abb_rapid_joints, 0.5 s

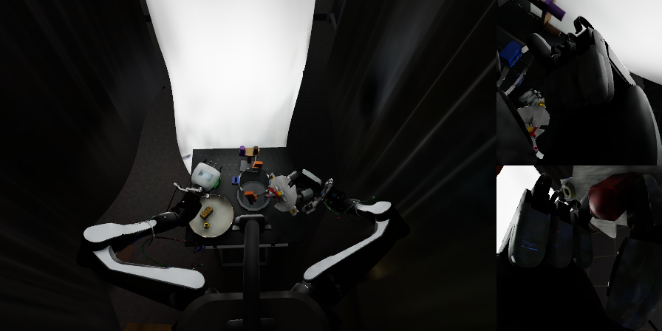R joints -61 -56 76 -17 80 37, 353 -139 215, -41 80 44, -90 -44 -5, 26, tips 39 97 69, 43 48 76, 23 76 1, 39 72 -12, 53 71 -25. L joints 37 -40 37 -28 -46 99, 440 141 167, 22 -53 -82, 78 -40 48, 30, tips 33 -101 76, 36 -49 83, 15 -76 10, 30 -76 -4, 44 -76 -15. Camera -127 35 1157, 54 -3 -84, -4 -100 1
T_ROB_R: MoveAbsJ [-60.8,-56.1,75.8,-16.7,80.4,37.4], vmax, fine, tool0;
T_ROB_R: g_MoveTo 26.0;
T_ROB_R: Set_thumb [39.5,97.0,68.5];
T_ROB_R: Set_index [43.3,47.8,76.4];
T_ROB_R: Set_middle [23.1,75.8,0.6];
T_ROB_R: Set_ring [38.7,72.2,-11.8];
T_ROB_R: Set_little [53.3,71.1,-24.9];
T_ROB_L: MoveAbsJ [37.4,-40.2,37.2,-27.9,-46.2,98.6], vmax, fine, tool0;
T_ROB_L: g_MoveTo 30.2;
T_ROB_L: Set_thumb [33.0,-101.5,76.3];
T_ROB_L: Set_index [36.2,-48.8,82.8];
T_ROB_L: Set_middle [14.8,-76.5,9.8];
T_ROB_L: Set_ring [30.5,-76.3,-3.8];
T_ROB_L: Set_little [43.9,-76.4,-14.7];

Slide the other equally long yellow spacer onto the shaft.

T_ROB_R: g_MoveTo 0.0;
T_ROB_R: Set_thumb [39.9,96.9,68.2];
T_ROB_R: Set_index [43.3,47.5,76.5];
T_ROB_L: MoveAbsJ [34.3,-59.1,59.0,-64.4,-43.8,130.9], vmax, fine, tool0;
T_ROB_L: g_MoveTo 36.9;
T_ROB_L: Set_thumb [33.1,-101.0,76.2];
T_ROB_L: Set_index [36.2,-48.9,82.8];
T_ROB_L: Set_middle [14.8,-76.5,9.9];
T_ROB_L: Set_ring [30.5,-76.3,-3.7];
